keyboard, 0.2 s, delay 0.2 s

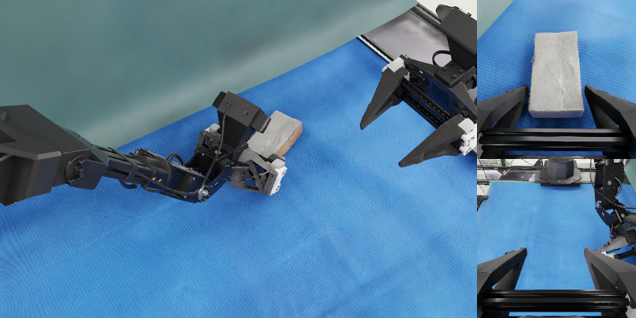R 193 537 462, -79 32 -52, -56 -2 83, 69. L 41 721 596, 52 50 70, 80 0 -60, 67. Camera 741, 0 78 62, 100 0 0

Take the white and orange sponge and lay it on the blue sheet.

L> r1 w1
